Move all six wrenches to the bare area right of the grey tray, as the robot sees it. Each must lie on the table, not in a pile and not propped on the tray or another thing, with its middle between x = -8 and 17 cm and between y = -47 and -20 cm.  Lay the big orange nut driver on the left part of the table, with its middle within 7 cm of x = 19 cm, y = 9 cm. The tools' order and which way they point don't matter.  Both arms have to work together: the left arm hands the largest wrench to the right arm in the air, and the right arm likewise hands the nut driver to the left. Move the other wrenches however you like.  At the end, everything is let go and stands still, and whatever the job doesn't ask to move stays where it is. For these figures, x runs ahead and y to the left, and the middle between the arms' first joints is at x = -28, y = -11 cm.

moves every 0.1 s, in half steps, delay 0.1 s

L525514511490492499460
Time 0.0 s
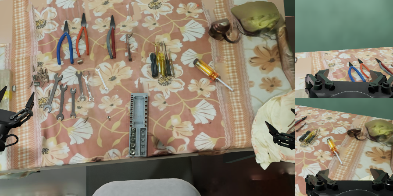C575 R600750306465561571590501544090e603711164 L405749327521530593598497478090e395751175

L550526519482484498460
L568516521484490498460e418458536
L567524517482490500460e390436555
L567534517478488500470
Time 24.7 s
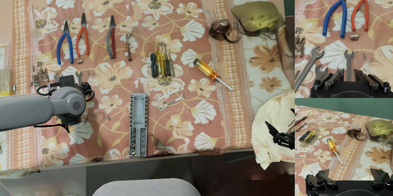C575 R600750306465561571590501544090e603711164 L441792344491586550598499519024e380673283

L498508498498502500476e494512497
L498508498498500500486e494512497
L496506498500498500490
L496506498500500500490
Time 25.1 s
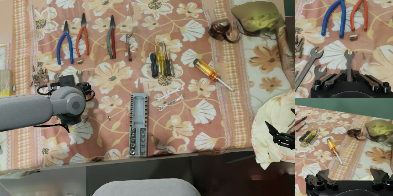C575 R600750306465561571590501544090e603711164 L442793344492586550598499519011e380674283

L498506496498500502490
L499492494
L499476494
L513444493
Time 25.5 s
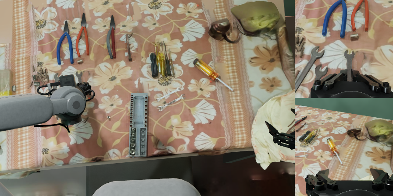C575 R600750306465561571590501544090e603711164 L441792344491587548598500519011e380673283

L529418495
L526442499e489490485
L512478501e489506491
hold
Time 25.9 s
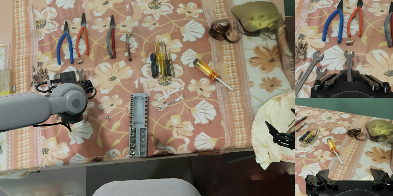C575 R600750306465561571590501544090e603711164 L444781342491587549598500519011e379669280

L502498502
L502496502
L502496502
hold
hold
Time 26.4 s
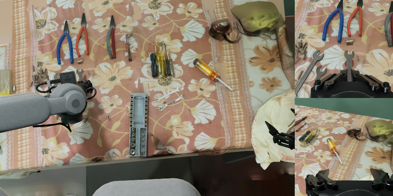C575 R600750306465561571590501544090e603711164 L444781342491587549598500519011e378670280

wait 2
L529500489500514500490
L557500476500526500490
L561500472500526498490
L561500474500526500490
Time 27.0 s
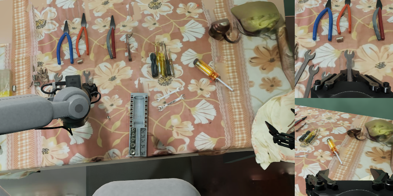C575 R600750306465561571590501544090e603711164 L453781339498587550600499505011e380670282

L565500473500530500490
L563498474500528500490e514504516
L559500472498526500490e516504516
L567500471498528500490
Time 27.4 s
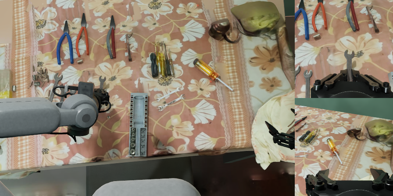C575 R600750306465561571590501544090e603711164 L465781334507587549599500486011e384669285

L559498474500526500490
L559498474500526500490
L565500473500528500490
L561498474500526498490
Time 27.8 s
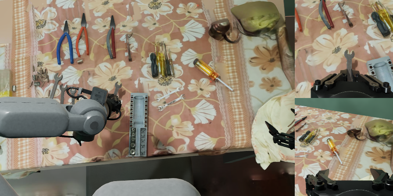C575 R600750306465561571590501544090e603711164 L476781329516587547595500469011e388669289

L559500474500526500490
L565500473500530500490
L561498474500526500490
L557498478500524500490
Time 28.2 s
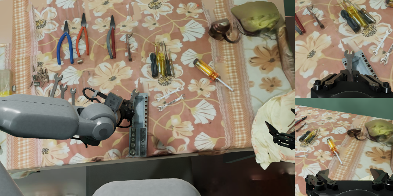C575 R600750306465561571590501544090e603711164 L489780323525587543587500450011e395668293

L565498477500528500490
L558498480500526500490
L558498480500526500490
L563500478500528500490
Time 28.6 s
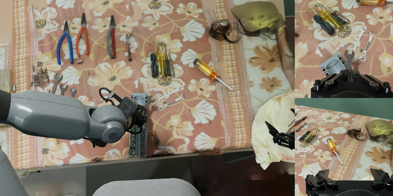C575 R600750306465561571590501544090e603711164 L502780317533587536574500432011e403667297

L558498480500524498490
L558502480500524498490
L565504477500528500490
L558504480500524500490
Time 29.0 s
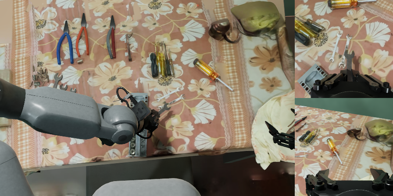C575 R600750306465561571590501544090e603711164 L515781311540587528559499419011e410669301

L552520485502520500490e534536522
L550540483500518500490e535556528
L544544480498514500490
L527534493500506500490
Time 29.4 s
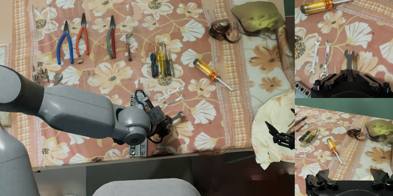C575 R600750306465561571590501544090e603711164 L525786307544587523547499412011e417675305

L512532497
L504528500e495544508
L500522502e487546505
L502512502498498498514
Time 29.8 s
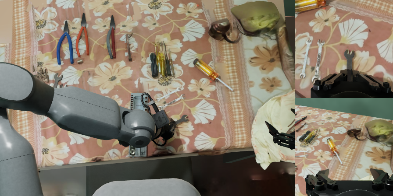C575 R600750306465561571590501544090e603711164 L527792307544587523546500411011e420681307

L502504504500500500513
L502496504500500500511
L502492502e490510499
L496470500e481494494
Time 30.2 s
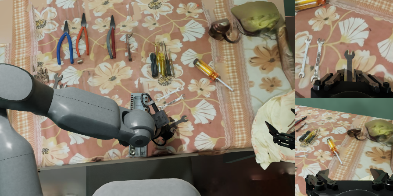C575 R600750306465561571590501544090e603711164 L527792307544587523546500411022e418683307

L490452495
L485436492
L477432488
L485458490
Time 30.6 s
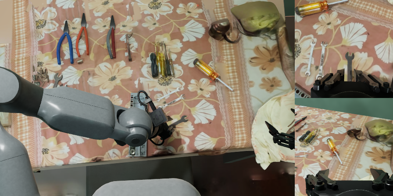C575 R600750306465561571590501544090e603711164 L523780305544587522547499412022e413678305

L496486498e500480496
Le506488499
hold
hold
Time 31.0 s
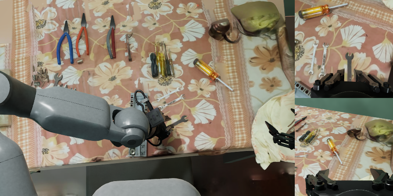C575 R600750306465561571590501544090e603711164 L523778305544587523547500412022e411674303

hold
L480504514500492502500e490494495
L427506549502474502500e454482477
L352510587504450504500e411470451
L287512599503428508500e379464423
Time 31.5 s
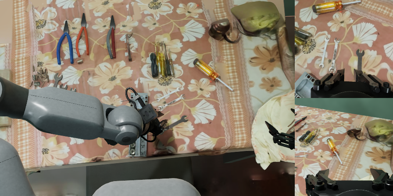C575 R600750306465561571590501544090e603711164 L508780315538587532563501422022e401672297

L251510579501416506500e366468400
L240508542498412502500e366478380
L257512499494412499500e378492373
L302514466492422497500e404508382
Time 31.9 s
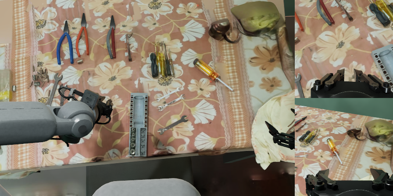C575 R600750306465561571590501544090e603711164 L456781326510588547597502476022e377668277

L360516451490440495500e429514404
L421512462492464497500e460512440
L470504483498486500500e484506476
L494500495
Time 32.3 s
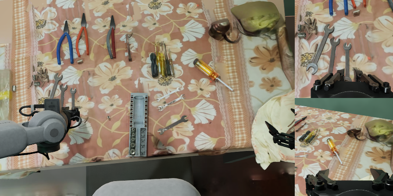C575 R600750306465561571590501544090e603711164 L437784320498590543600500504022e366669263

L500498500
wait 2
L498524516
L495550532
L493546525
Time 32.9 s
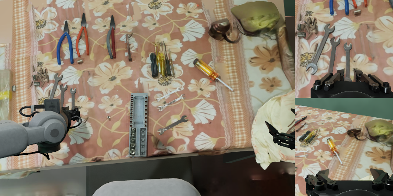C575 R600750306465561571590501544090e603711164 L437788322499590544600499505022e367670264

L495528512
L498516504
L498512502
L498510500
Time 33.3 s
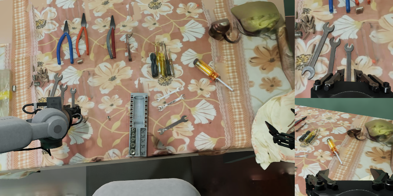C575 R600750306465561571590501544090e603711164 L436792324498590544600500505022e368672268

L500508500
L500506500500500500478
L498506498498500500478
L498506498498498500487
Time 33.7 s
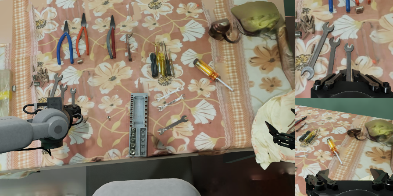C575 R600750306465561571590501544090e603711164 L436793324498590544600500505012e369672269

L498504498498498500491
L498504498500500500491
L498504498500500500491
L498490498
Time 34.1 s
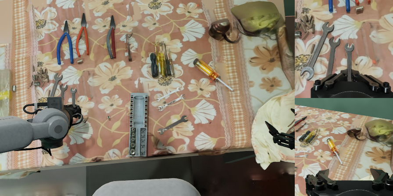C575 R600750306465561571590501544090e603711164 L436793324498590544600499505010e368672269

L498476496
L514444499
L530420501
L528442505
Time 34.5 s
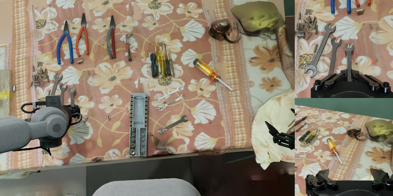C575 R600750306465561571590501544090e603711164 L438784323497590543600500507010e368670266

L514478505
L502498500
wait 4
L532498497500512500491
L563496496500524500491
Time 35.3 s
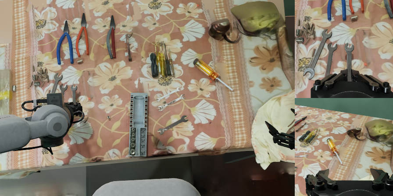C575 R600750306465561571590501544090e603711164 L441781323499590544600500503010e370667267

L563498492500526500491
L561500492500526500491
L569500491498528500491
L563500494498524500491
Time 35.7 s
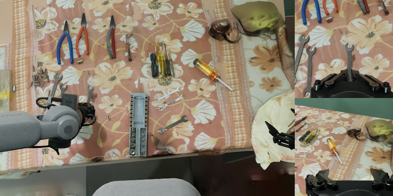C575 R600750306465561571590501544090e603711164 L453781322507590543599500485010e375665274

L561500498500524500491
L567500497500526500491
L561498496500524500491
L561498498502524500491
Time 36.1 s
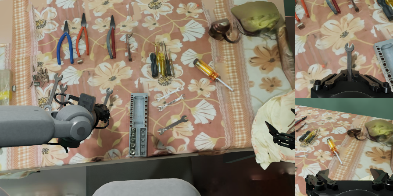C575 R600750306465561571590501544090e603711164 L468781320515590540594500465010e383663282

L567500497500526500491
L561500494500524500491
L561498498500524498491
L567500497500526500491
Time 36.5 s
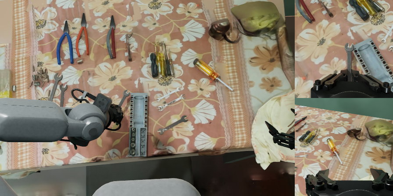C575 R600750306465561571590501544090e603711164 L480780319522590538587500450010e390663288

L558498500500522500491
L562498498500524500491
L566498499500526500491
L562498498500524498491
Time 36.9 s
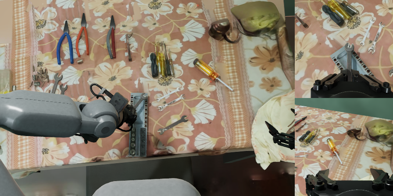C575 R600750306465561571590501544090e603711164 L493780318528590532576500435010e399662293

L560500500502524498491
L567500497500526500491
L561498496500522500491
L560506502502522500491
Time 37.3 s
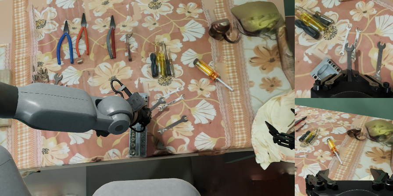C575 R600750306465561571590501544090e603711164 L507780316535590526561500421010e409663298

L565516497500528500491
L559516498500524500491
L544534505500512500491
L538554502
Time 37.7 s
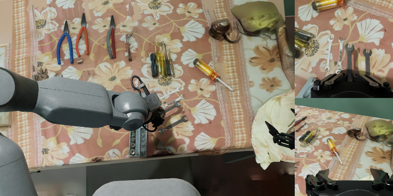C575 R600750306465561571590501544090e603711164 L518783315538590521548500412010e417665302

L524550498498502500491
L508532501e503538512
L501520506e491534507
L500512502500498500515
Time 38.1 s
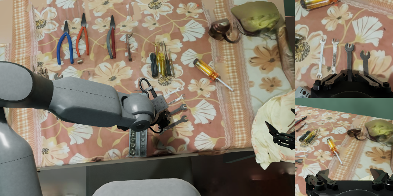C575 R600750306465561571590501544090e603711164 L522791315539590520546500411010e422672306

L500504504500498500515
L500498502500500500513
L500494500
L496470500e481490492
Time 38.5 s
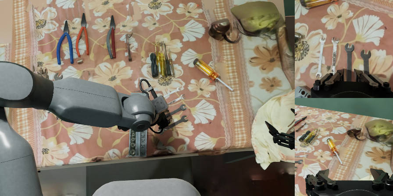C575 R600750306465561571590501544090e603711164 L522792315538590520546500411023e421673306

L490448495e471472485
L483434492
L477434488
L485460492
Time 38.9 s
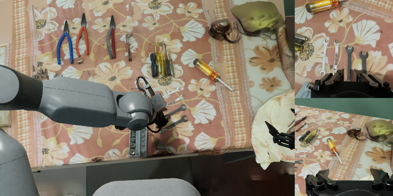C575 R600750306465561571590501544090e603711164 L519780314538590520547500412024e416668303

L496488496e497482492
Le504490498
hold
hold
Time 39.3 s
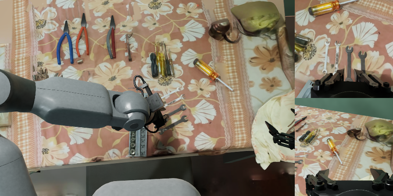C575 R600750306465561571590501544090e603711164 L518778314539590520546500411024e414664301

hold
L488504503500496500500e494496497
L460510516500490502500e483486488
L418516536502480504500e466472476
L378520550503470506500e454460463
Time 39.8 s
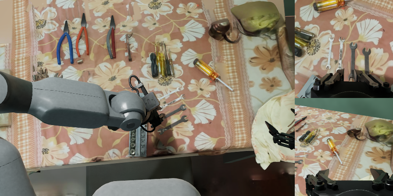C575 R600750306465561571590501544090e603711164 L513780316537590522551500414024e412662299

L346520551505460507500e443454452
L324516546506454505500e436450441
L309512535504448502500e431450431
L307506522504444500500e431456425
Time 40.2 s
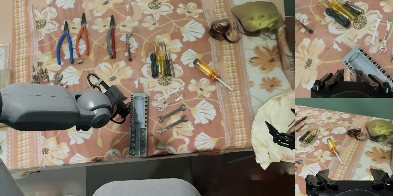C575 R600750306465561571590501544090e603711164 L477783327525590536578504437024e398653287

L311502505504444498500e432462421
L327500486504444496500e436470419
L348500472505446494500e443480424
L377502465503452494500e451488431
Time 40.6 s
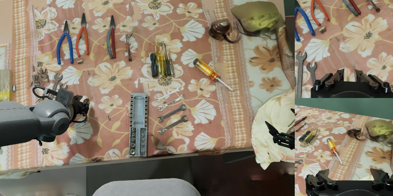C575 R600750306465561571590501544090e603711164 L445783327512588546595504469024e387646273

L403502464501460494500e460494442
L433502471503470494500e470496455
L460502480502482496500e483498472
L485502488500494498500e493500487
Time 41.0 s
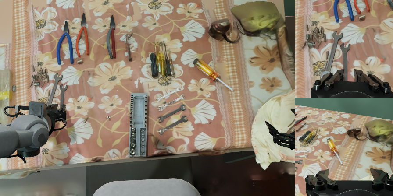C575 R600750306465561571590501544090e603711164 L426784321503587550600500495024e379645263

hold
hold
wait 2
L500520522
L500542542
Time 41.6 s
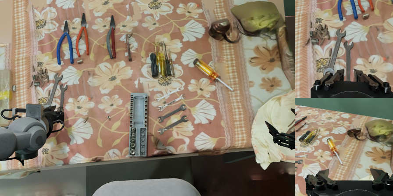C575 R600750306465561571590501544090e603711164 L426784321503587550600499496024e379646262

L495538544
L497524526
L499518512
L500514504
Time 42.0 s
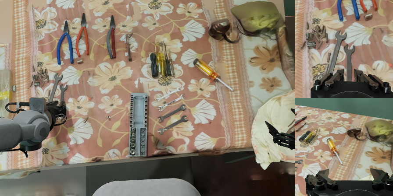C575 R600750306465561571590501544090e603711164 L426791327503587550600499496024e380651269

L500510504
L502506504
L500508504
L500508500498502502476
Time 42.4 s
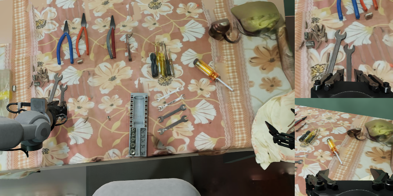C575 R600750306465561571590501544090e603711164 L426792327503586550600499496024e380652271

L500500500500500500476
L500500500500500500486
L500500498500500500490
L500502498500500500490
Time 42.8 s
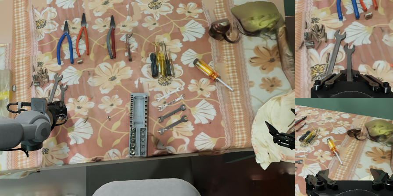C575 R600750306465561571590501544090e603711164 L426792327503586550600499495011e380652270

L500500500500500500490
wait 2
L519464494500508500490
L539426488500516500490
L560432486500520500490
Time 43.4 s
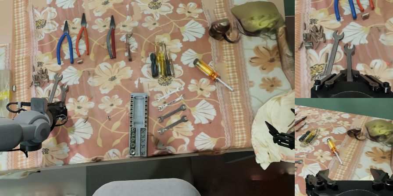C575 R600750306465561571590501544090e603711164 L429786326506587549599499490011e381648268

L566462483500522500490
L566478481500522500490
L568486481500520500490
L572494481502520500490
